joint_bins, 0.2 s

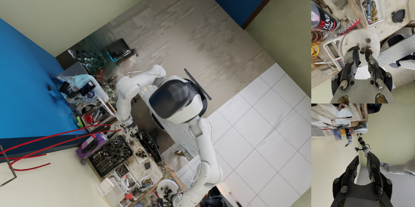R joints 53 -93 -82 -109 -163 27 58, 382 48 200, 8 94 -34, -99 10 6, 23. L joints -59 -49 103 -76 -29 -44 -18, 470 498 159, 33 -21 -92, -50 -87 2, 14. Camera 242 68 1453, -10 -13 -99, -79 61 0

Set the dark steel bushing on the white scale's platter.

129 124 125 127 129 129 132 46 133 131 122 135 126 127 117 0
